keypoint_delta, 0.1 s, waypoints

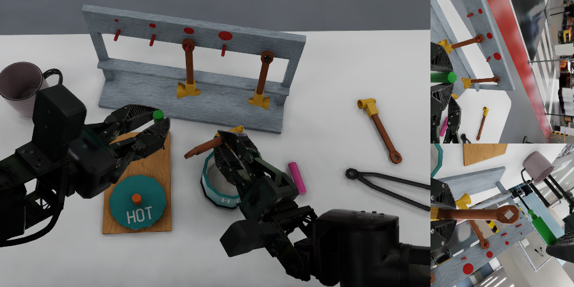R 35 719 334, -53 16 84, 43 -80 42, 13. L -63 598 306, 61 45 65, 74 -2 -68, 15. Camera 865, 3 91 41, 100 -3 0

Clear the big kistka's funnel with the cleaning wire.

R482497518531494520528522509 L500500499490498511512498492
